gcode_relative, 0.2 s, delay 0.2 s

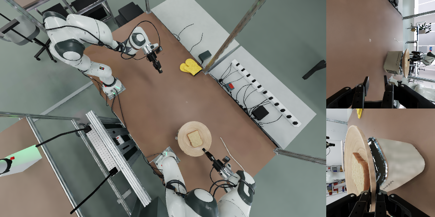R 311 -592 209, 1 85 -53, 1 -53 -85, 9. L 441 196 292, -1 -85 -52, -1 -52 85, 36. Camera 160 -191 1094, 11 13 -99, 79 -62 1

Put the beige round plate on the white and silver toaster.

T1 G91 G1 X-0.4 Y-6.1 Z4.5 A-0.1 B0.1 C0.1 S29.6
T2 G91 G1 X0.0 Y0.0 Z0.0 A0.0 B0.0 C0.0 S35.1
